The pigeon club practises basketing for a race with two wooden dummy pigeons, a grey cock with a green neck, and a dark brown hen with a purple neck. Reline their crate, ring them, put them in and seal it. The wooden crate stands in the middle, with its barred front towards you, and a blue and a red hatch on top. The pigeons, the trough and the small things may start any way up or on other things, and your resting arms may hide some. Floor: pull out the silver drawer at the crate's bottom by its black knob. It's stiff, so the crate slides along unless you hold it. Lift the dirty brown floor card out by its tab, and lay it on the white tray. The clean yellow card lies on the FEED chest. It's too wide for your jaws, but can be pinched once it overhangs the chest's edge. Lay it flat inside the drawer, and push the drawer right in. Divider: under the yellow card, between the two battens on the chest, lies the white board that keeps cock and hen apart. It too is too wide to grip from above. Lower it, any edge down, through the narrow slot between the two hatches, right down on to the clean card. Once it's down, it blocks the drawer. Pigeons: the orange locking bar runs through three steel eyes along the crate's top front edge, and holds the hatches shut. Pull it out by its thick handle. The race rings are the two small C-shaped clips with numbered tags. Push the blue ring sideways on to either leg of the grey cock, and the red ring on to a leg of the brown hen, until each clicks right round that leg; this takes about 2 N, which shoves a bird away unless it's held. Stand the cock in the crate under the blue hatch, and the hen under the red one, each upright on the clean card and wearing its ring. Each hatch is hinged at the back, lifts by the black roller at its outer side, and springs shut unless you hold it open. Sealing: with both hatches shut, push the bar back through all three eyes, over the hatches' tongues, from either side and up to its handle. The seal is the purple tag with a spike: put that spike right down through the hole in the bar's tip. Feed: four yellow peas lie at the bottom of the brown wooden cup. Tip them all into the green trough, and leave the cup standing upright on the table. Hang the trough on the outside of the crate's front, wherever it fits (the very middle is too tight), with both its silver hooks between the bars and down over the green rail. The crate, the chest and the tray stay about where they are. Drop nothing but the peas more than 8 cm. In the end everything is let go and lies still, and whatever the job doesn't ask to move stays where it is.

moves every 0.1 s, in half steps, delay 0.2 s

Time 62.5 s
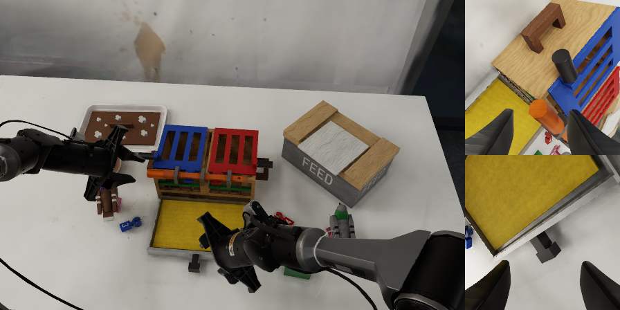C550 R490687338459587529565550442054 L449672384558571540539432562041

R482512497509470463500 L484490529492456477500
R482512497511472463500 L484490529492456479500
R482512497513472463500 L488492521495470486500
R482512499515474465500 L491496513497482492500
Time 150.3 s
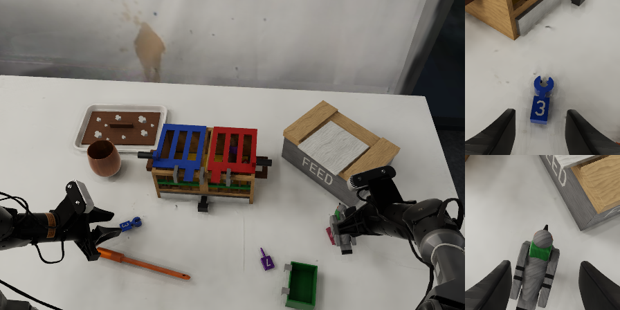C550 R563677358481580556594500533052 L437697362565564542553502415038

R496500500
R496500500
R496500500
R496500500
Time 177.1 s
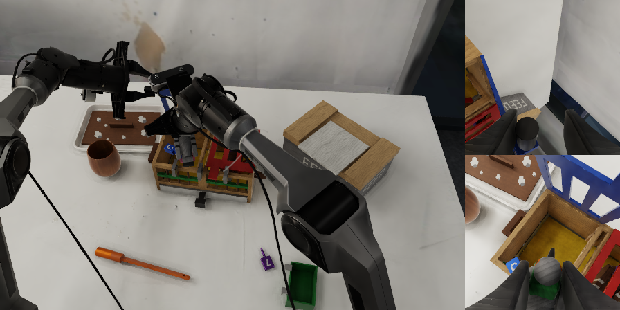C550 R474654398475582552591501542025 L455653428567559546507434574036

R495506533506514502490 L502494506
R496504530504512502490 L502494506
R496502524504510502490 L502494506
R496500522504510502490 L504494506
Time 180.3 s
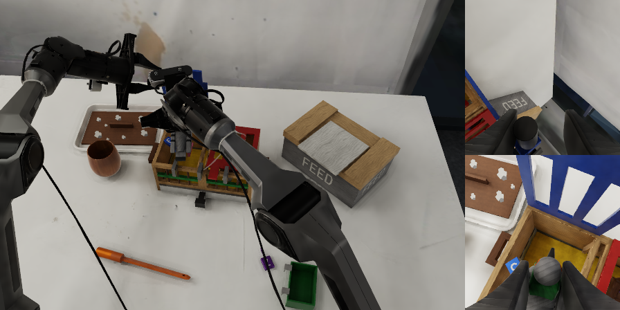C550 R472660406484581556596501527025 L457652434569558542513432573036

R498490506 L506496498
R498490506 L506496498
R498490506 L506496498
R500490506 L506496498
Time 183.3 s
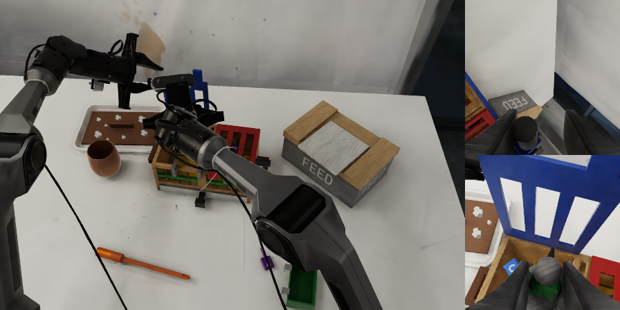C550 R475661411495566575599496511025 L458653434570558541513433573036

R503556518492498501490
R503556516490500503490
R499556514486500505490
R497554514484500505490
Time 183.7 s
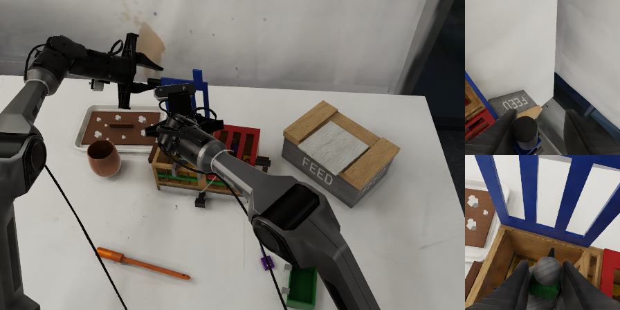C550 R475671412495569572599496511025 L458653434570558541513433573036

R495546516484500505490
R495542514482500503490
R501530512486500503490
R503522510490500501490
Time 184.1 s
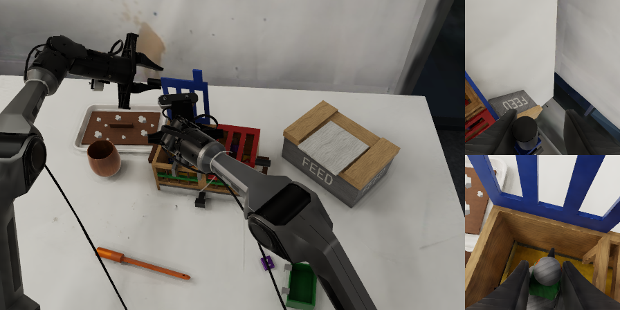C550 R474680413494576565599500510025 L458653434570558541513433573036

R503516508494500500490
R501512508496500502490
R501506508
R501502508
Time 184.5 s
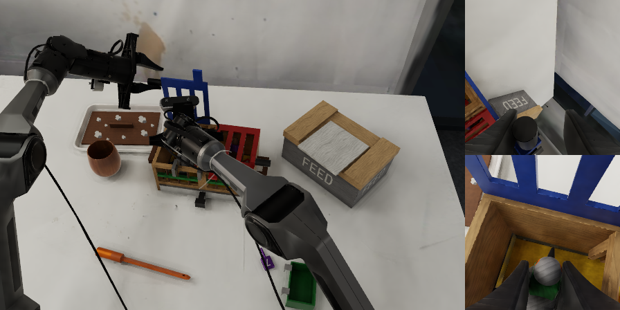C550 R474684414494579560600500510025 L458653434570558541513433573036

R500502506498500502514
R500500506500500500513
R500500506500500500510
R502504504
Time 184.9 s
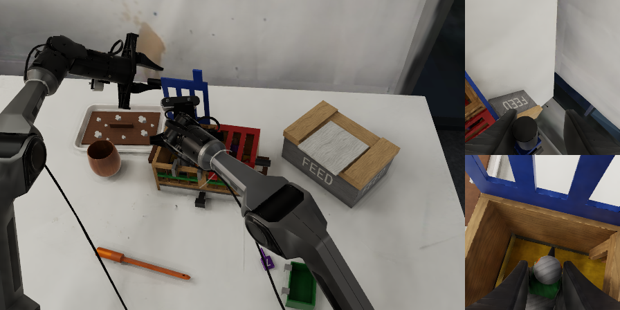C550 R474684414493579560600502510036 L458653434570558541513433573036

R504508502
R504508502
R505492490
R506476475
R507458455
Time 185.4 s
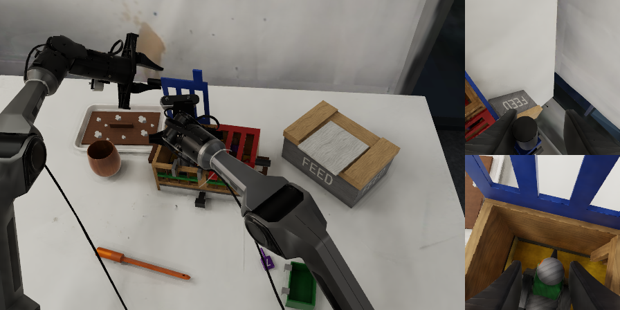C550 R474684414493579560600502510036 L458653434570558541513433573036

R506444443
R501458458
R500462454 L497500490
R502464444 L496500480
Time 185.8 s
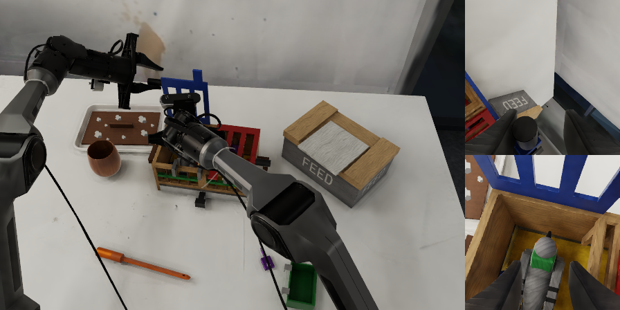C550 R474675407492579560599502510036 L458653434570558541513433573036

R505458433 L494502474
R505468456 L495502484
R502476448 L495504482
R503484434 L490508477
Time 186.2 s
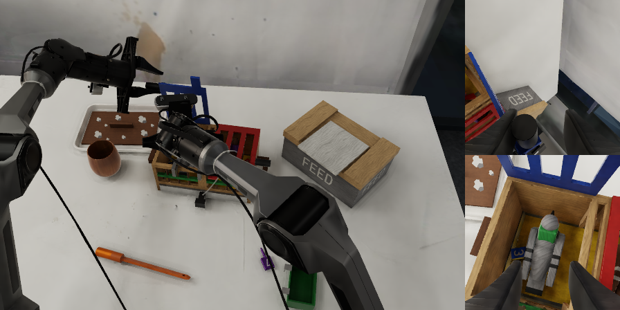C550 R474668398492579560599502510036 L459653429571559539514434573036

R504484421 L490510471
R502486446 L489508483
R500498444500500498500 L486512481
R501510434 L486516475
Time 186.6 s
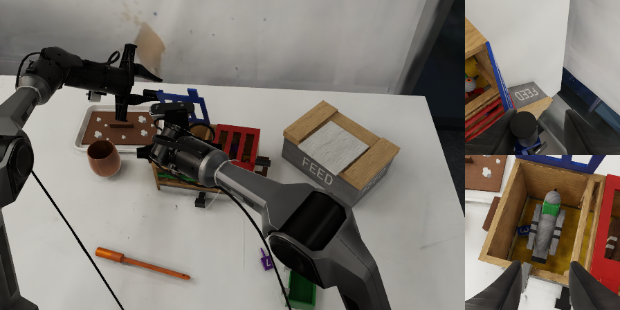C550 R473665386492579560599502510036 L458654424571559539515433573036

R504514421 L484522469
R499510442 L486516481
R498504472 L484528473
R500500494 L483540463
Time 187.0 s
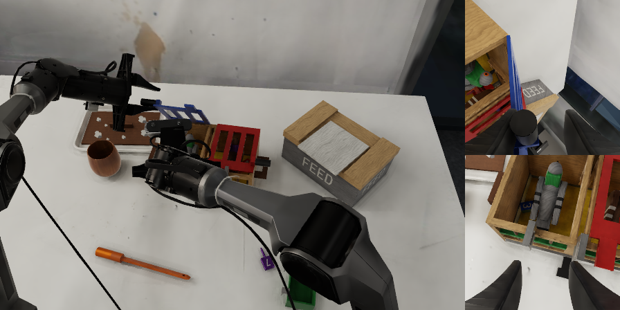C550 R473667375493580560600501510036 L458656418571558539514433573036

R504500504 L481554457
R504500504 L481562461
R504502504 L484564469
R504502504 L484562477
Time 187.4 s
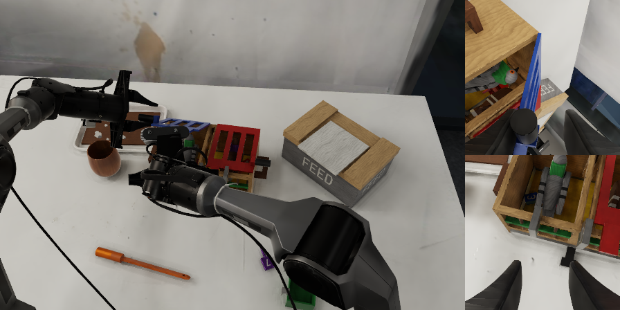C550 R473666374493580560600501510036 L456663410571558540514433573036

R504502504 L487544489
R502500504 L488538497
R502500504 L488538499
L488536499
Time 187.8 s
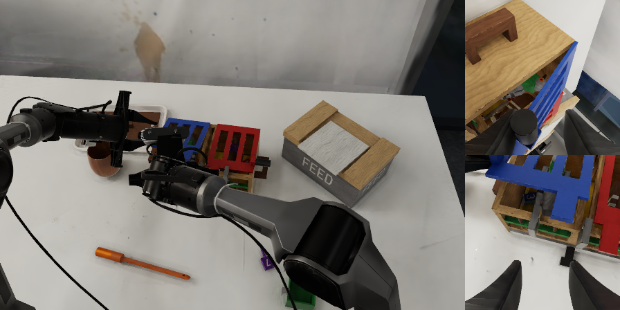C550 R473667374493580560600501510036 L456670406571557541514432572036

L488536499
L486536497
L486538497
L488540495
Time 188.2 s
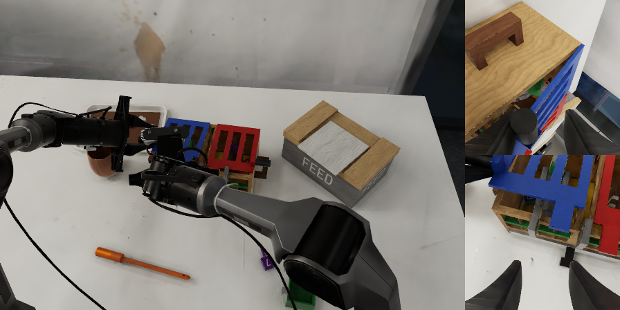C550 R473667374493580560599501510036 L455672405571557542514431571036

L488536497
L488534497
L488536497
L488534497
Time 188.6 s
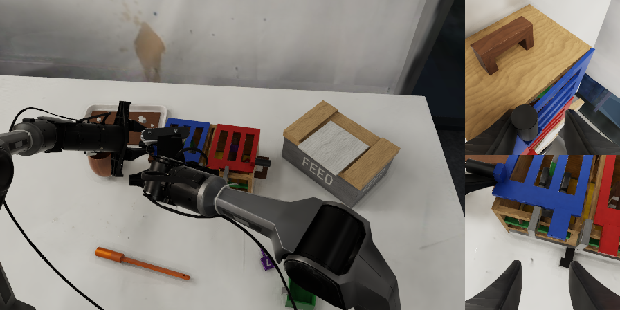C550 R473667374493580560599501510036 L455675404571557542514431571036

L490530499
L490524499
L490524499494498500500
L490524499494498500500
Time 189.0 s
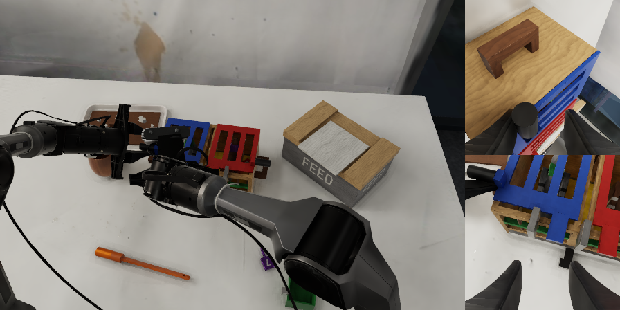C550 R473667374493580560599501510036 L455676404571557543513430571036

L490524499494498500500
L492524499494498500500
L492524499494498502500
L492524499494500502500
L492524499494500500500
L492524499494498500500
L492522499494500502500
L492522499
L492524499494500500500
R523508484494488494540 L488526497494500500500
R546518466487474489540 L486530495494500502500
R561524455483464485540 L484532495494500502500
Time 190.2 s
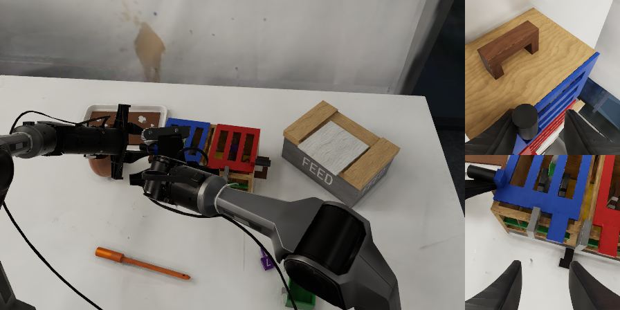C550 R474667374493580560599500511052 L454676404570556543513430571036

R562526451483460485529 L483534491494500500500
R562526449483458485515 L485532493492500501500
R560526447483458485500 L491528493492500501500
R560526447483458485500 L495524492494500500464
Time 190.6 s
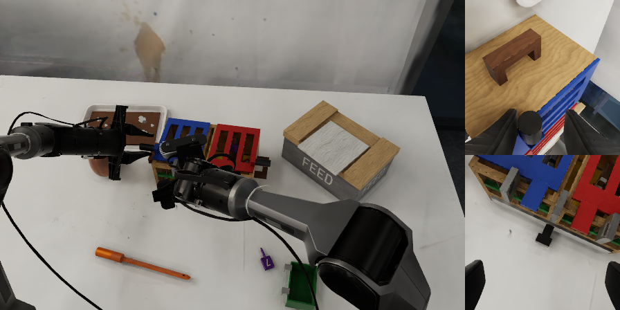C550 R486670366489586550595493531098 L452677404570557544513430570036

R560526447483458485500 L495524492494500500464
R560526447481458485500 L496524494494502500480
R560526447481458485500 L496522496494500500486
R560526447481458485500 L496520496494500500486
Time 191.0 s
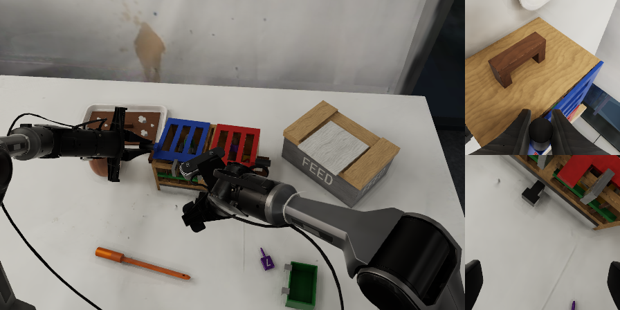C550 R497674358487591539584489553098 L452678404570557543513431571015

R562526447481458485500 L496520496494502500486
R564526445481458485500 L496520496494500500490
R566526443481458485500 L496520496494500500490
R566526443481458483500 L497520488494498500490
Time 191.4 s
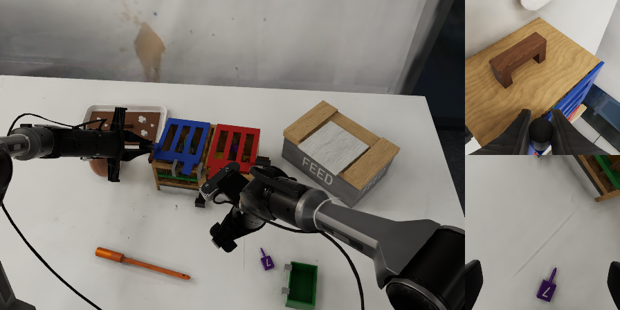C550 R509678350487595527569489572098 L452678404570557543513431571015

R566526443479458484500 L496522480494494498490
R566526443479458484500 L498522474494492498490
R566526441479458486500 L498516472494490500490
R566526441479458486500 L500516470494490500490
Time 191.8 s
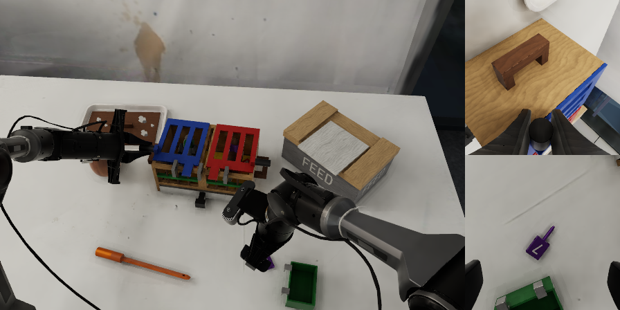C550 R520682341492598516549490587098 L452679403569557545511431571015

R566524441479458486500 L499518468494490500490
R560530445479462486500 L500518470494490500490
R554534450481466487500 L501518468494490498490
R533540465485478493500 L502518476494494498490
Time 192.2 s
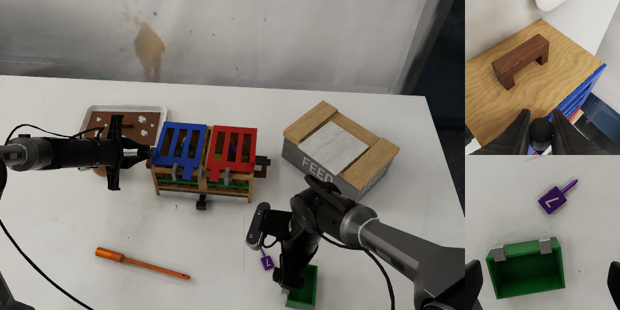C550 R532686333498600506528495596098 L451679399566557549506431572015

R516542479492488497500 L503518482494498498490
R503530490494494498500 L503518486494500500490
R498518496 L503518488492500501490
R498510496 L503518488492500501524
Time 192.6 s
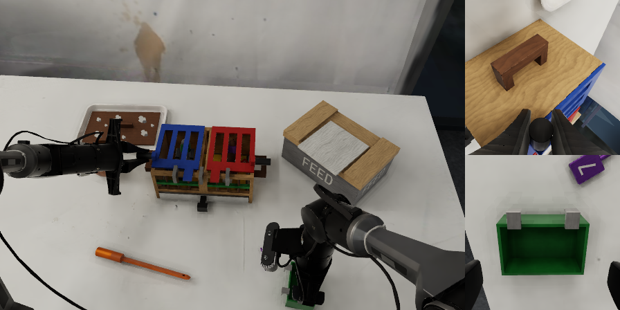C550 R537691329501600500519499598098 L451679398564557552504430571015

R498508494 L503518488492500499524
R498508494 L503516488492500501518
R500508494 L501514490
R500508494 L501514492
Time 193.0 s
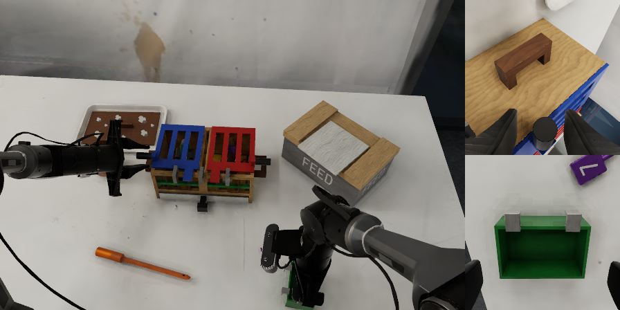C550 R537692329501600500518499598098 L451679397564557551503431572037

R498508494 L499514492
R498506494 L499514492
R498506494 L487504483
R498506494 L478494476
R498506494 L476490472
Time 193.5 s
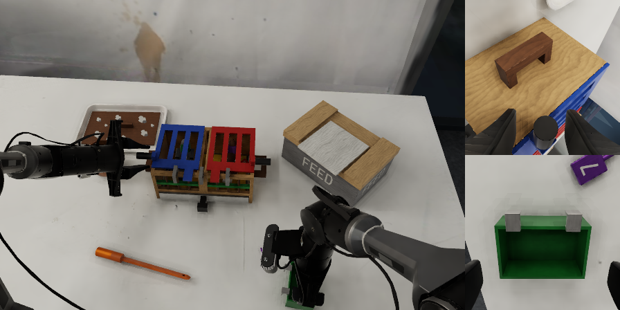C550 R537692329501600500518499598098 L451679397564557551503431572038

R498506494 L482496477
R498506496 L486498479494504498500
R500504496 L486500479494504498500
L486500479496504498500
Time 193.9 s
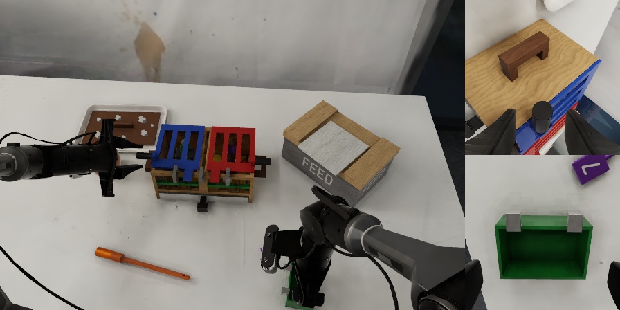C550 R537692329502600499518500598098 L448676394563557552503431572038

L488500479
L490502479494504500500
L490502481494504500500
L488502481494502498500
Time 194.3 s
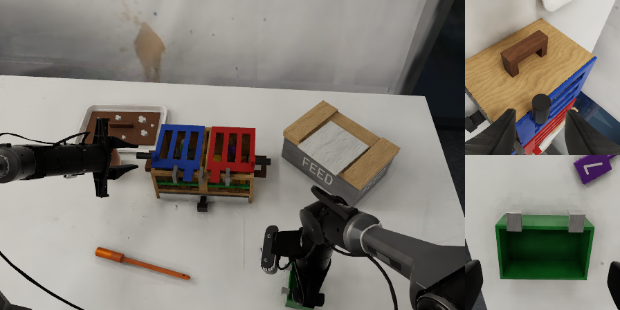C550 R537692329502600499517501598098 L446674393564557552504431572038

L493504485494502498500
L497508486494504500500
L499510488494504500500
L499510490
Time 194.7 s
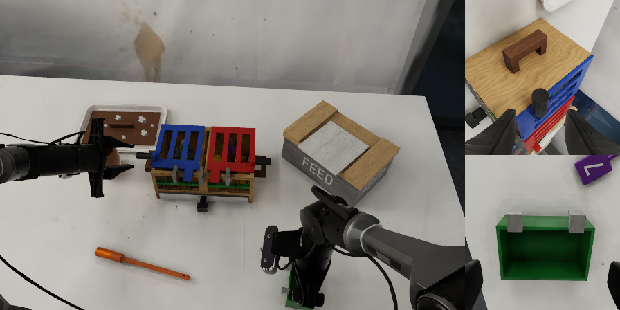C550 R537692328502600499518501598098 L445672392564557551503431572038

L499510492
L499510492
L499510492
L499510492
L499510492
L499510492
L499510492
L499508492
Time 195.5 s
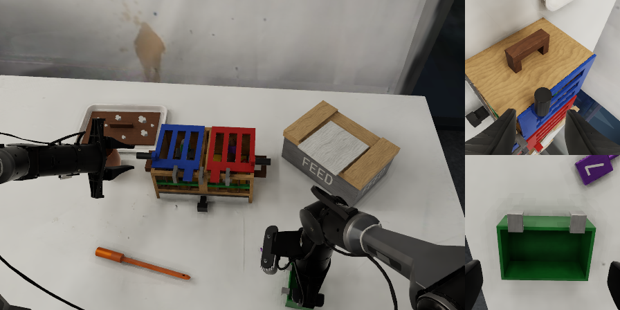C550 R537692328502600499518501598098 L445672391564558551504431573038

L500508494
L500508496
L500506498
L500506498
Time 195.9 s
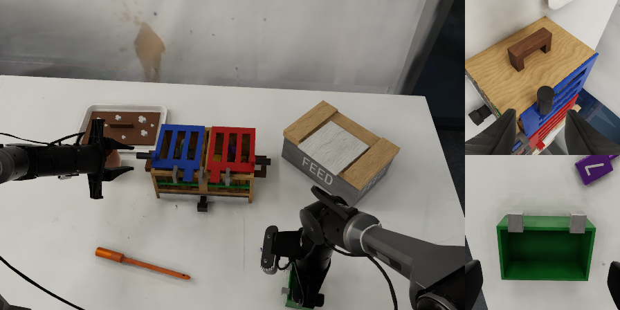C550 R537692328502600499518501598098 L445673391564558550505432573038

L500506498
L500506498
L500506498
L500506498
L500506498
L500506498
L500506500
L500504500
L498504500
L498504500
L500504500
L500504500
L500504500
L500504500
R498522500 L500504500
R498544502 L500504500
R496550502 L500504500
R494546504
